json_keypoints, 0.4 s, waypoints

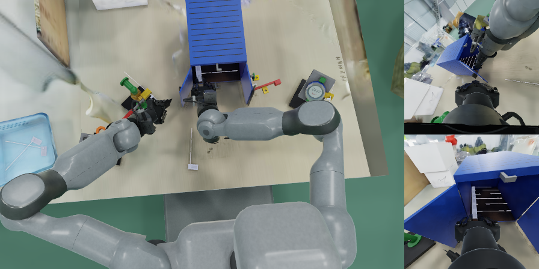R 626 57 56, 76 9 -64, 4 -99 -10, 19. L 522 169 149, 58 -50 -64, -81 -24 -54, 0. Camera 109 85 1492, 20 -1 -98, -8 -100 0
{"right": {"points": [534.6, 46.0, 133.3, 625.4, 76.3, 58.3, 626.8, 37.6, 54.5]}, "left": {"points": [452.7, 228.8, 225.8, 514.2, 166.5, 143.2, 530.3, 171.3, 154.0]}}

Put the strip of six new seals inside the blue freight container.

{"right": {"points": [552.8, 43.7, 118.0, 644.7, 62.9, 42.6, 645.6, 42.9, 41.3]}, "left": {"points": [454.4, 228.5, 227.4, 514.5, 166.4, 143.5, 530.8, 171.1, 154.2]}}
